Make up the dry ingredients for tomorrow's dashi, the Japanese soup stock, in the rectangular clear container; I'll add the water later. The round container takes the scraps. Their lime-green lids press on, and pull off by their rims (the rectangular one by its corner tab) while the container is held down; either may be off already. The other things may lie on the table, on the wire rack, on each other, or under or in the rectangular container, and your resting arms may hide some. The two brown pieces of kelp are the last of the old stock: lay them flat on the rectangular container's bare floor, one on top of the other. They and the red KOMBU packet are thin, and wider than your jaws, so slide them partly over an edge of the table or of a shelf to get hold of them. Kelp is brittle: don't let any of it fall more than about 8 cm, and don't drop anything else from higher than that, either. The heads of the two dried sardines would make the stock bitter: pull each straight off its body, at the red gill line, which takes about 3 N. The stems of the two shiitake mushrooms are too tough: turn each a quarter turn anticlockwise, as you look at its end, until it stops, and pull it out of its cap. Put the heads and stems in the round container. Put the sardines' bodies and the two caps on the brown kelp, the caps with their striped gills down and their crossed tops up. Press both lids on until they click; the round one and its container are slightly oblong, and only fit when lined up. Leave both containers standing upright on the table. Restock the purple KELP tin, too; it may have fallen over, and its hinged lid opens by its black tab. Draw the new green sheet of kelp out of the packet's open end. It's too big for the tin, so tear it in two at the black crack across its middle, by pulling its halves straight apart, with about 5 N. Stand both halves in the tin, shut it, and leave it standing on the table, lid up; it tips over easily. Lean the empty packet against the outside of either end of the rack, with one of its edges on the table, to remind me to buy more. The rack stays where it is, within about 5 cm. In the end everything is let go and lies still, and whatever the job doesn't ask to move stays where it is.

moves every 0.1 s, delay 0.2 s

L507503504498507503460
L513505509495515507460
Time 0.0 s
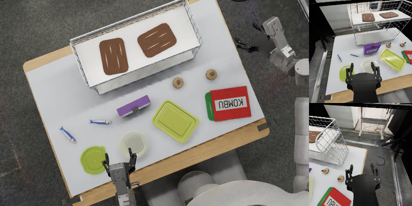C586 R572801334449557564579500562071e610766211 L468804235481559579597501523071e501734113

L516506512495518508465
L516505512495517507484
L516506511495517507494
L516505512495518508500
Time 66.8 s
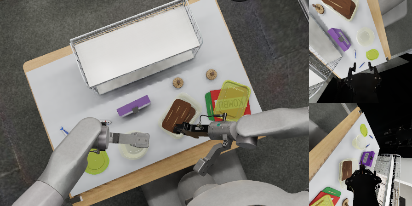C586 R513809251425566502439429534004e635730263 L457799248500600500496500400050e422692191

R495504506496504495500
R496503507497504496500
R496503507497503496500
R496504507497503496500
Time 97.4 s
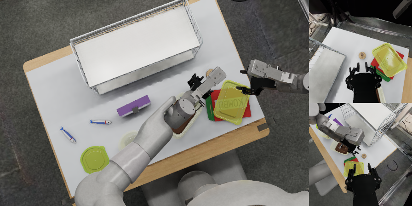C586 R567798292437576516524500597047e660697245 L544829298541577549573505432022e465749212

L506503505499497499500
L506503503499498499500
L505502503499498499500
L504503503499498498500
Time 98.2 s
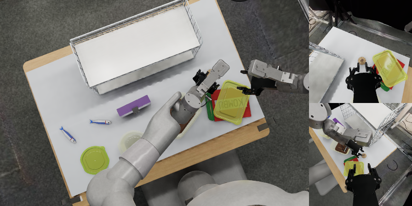C586 R568798292437576516524500597047e660697245 L548830302540577550578500437022e472751214

L499502499
hold
L500502499
L500502499
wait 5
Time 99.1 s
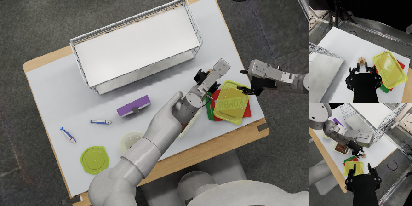C586 R568798292437576516524500597047e660697245 L549831302540577550578500438022e473751214

hold
L504509505
L507518510
L508517509
L505513507
L503507504501500501478
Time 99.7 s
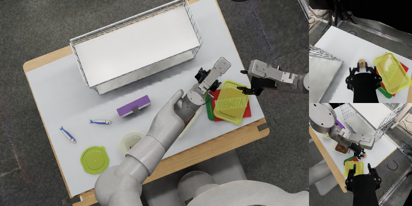C586 R568798292437576516524500597047e660697245 L551835305540577550578499438022e478751216

L500502502501500501478
L499501500500500500488
L499501500500500500490
L499501500500500500490
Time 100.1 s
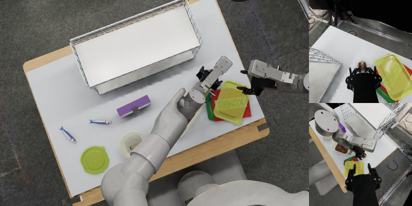C586 R568798292437576516524500597047e660697245 L552838306540576551579500438011e482751217

L499500500500500500490
L499487500
L499473500
L498465502
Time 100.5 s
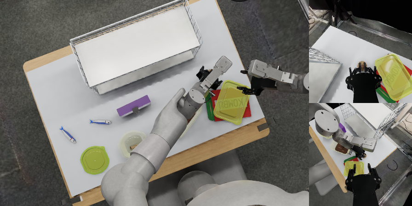C586 R568798292437576516524500597047e660697245 L552837306540576550578500438011e481751217

L498465502
L498479502
L498492503
L498500501
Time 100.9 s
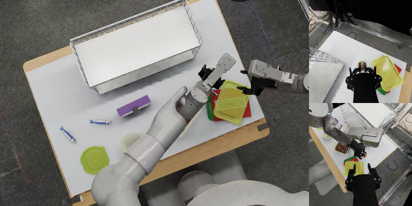C586 R568798292437576516524500597047e660697245 L552825306540576550578500438011e475750217

L498500501
L498500501
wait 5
L492493494496499493490
L485485488492497486490
L479483486491496484490
L482482485491497483490
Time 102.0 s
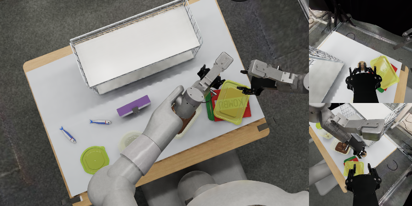C586 R568798292437576516524500597047e660697245 L550822304545575548579492439011e471750215

L482482485491497483490
L481482485491496484490
L482483485491496484490
L482483485491497483490
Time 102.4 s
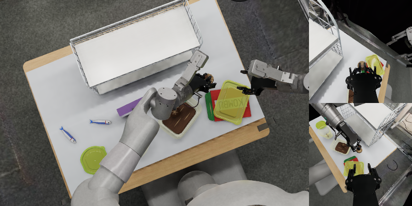C586 R568798292437576516524500597047e660697245 L543814298561568541576464446011e460749208

L482483485491497483490
L481483485491496483490
L482483485491496483490
L481484485491496484490
